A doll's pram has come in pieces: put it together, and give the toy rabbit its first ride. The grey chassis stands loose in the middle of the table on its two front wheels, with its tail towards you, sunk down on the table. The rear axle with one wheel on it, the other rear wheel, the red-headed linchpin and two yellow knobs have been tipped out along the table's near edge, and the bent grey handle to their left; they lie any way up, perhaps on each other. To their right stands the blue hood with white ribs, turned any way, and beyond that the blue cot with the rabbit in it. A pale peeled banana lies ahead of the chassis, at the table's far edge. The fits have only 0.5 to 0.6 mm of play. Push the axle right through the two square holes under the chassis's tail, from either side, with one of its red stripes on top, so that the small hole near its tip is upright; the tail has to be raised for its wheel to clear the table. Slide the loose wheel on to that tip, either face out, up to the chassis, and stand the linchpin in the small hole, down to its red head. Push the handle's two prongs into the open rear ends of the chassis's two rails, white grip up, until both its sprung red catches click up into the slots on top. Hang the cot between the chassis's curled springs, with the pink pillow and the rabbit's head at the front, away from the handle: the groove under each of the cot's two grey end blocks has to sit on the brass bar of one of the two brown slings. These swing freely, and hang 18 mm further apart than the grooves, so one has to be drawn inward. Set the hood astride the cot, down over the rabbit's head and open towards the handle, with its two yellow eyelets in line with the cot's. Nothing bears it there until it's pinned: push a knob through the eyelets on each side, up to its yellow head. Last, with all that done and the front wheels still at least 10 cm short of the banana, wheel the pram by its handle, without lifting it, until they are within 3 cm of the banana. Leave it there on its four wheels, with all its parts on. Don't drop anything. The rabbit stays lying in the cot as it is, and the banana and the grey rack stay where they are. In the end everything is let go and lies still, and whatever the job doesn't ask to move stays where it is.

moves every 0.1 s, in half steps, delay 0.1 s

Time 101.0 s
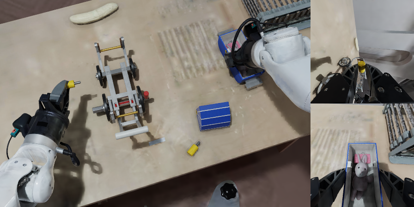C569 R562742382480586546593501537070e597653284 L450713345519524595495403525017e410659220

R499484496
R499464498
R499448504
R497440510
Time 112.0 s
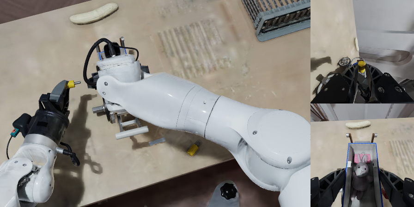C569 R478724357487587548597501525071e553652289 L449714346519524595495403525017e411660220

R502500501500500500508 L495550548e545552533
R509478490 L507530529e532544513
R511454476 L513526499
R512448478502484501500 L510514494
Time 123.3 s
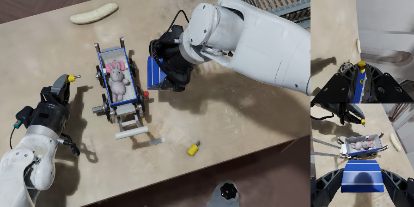C569 R505705352457590512501487599078e584619291 L448721353519523595494403525017e419672221

R473490509496534507490
R471492509496534507490
R469492508496534507490
R469492506497534505490
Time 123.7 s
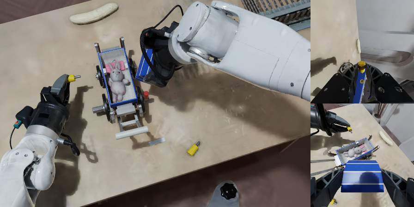C569 R500702355458588522528490595078e584622292 L448721353519523595494403525017e419672221

R467494506497534505490
R467494506496532507490
R467494506496532507490
R471494509498534508490
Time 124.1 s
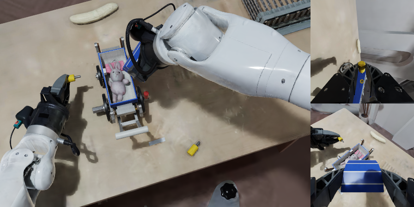C569 R494700358461587531553494585078e581626293 L448721353519523595494403525017e419672221

R469496508496534507490e470502504
R469498508496534507490e464496505
R472494513499534504490
R472494513498534506490
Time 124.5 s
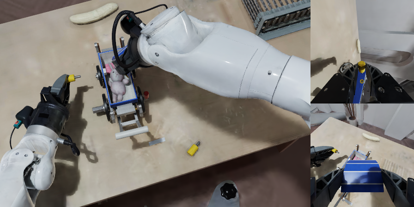C569 R489699360466586539574499567078e575628293 L448721353519523595494403525017e419672221

R468498510498534508490
R471500509496536507490
R469500508496534507490
R468502510496534507490
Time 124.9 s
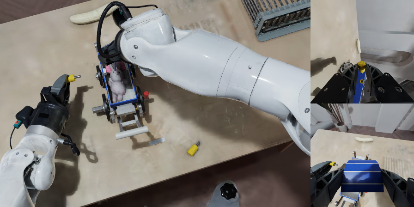C569 R483698363473585546589504545078e566630294 L448721353519523595494403525017e419672221

R471506509497534505490
R481506503497520503490
R490514499498506501490
R498518501
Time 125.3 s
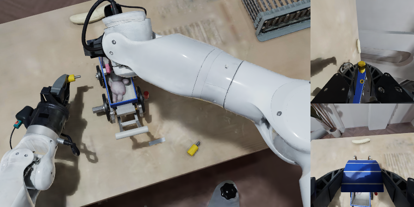C569 R479698364479585549596508528078e558632293 L448721353519523595494403525017e419672221

R496520499500502500490
R498520499
R498520499500504500490
R498518499
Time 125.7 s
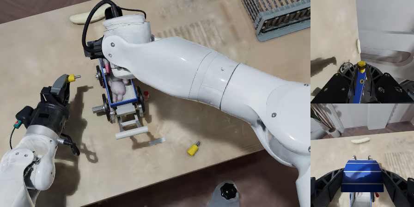C569 R478701365480585549596508526078e557634293 L448721353519523595494403525017e419672221

R499516498
R501512498
R499506498
R499504498
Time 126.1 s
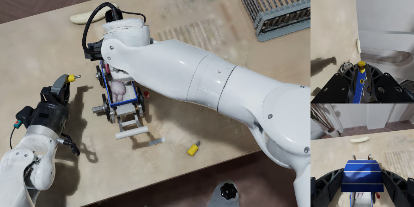C569 R478704365480585549597508525078e556635293 L448721353519523595494403525017e419672221

hold
hold
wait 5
R500510500499500504490
R502520501498500508490
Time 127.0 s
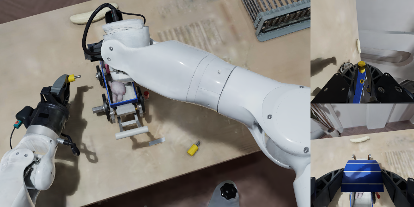C569 R478704365480585549596509525078e556635293 L448721353519523595494403525017e419672221

R510524503498500508490
R512524503498500508490
R504514501
R498506499
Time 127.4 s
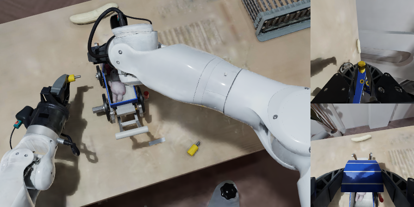C569 R478708365475584548596514525078e559637293 L448721353519523595494403525017e419672221

R494502498501500496490
R494502498503500490490
R496504499503500488490
R496502501503500488490
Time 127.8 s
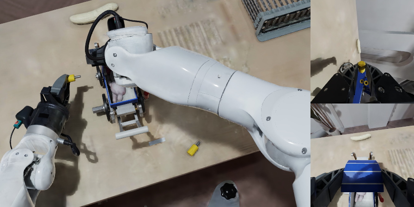C569 R478710364478585549596510525078e556638292 L448721353519523595494403525017e419672221

R499504502502500492490
R499508502
R501510502
R501512502
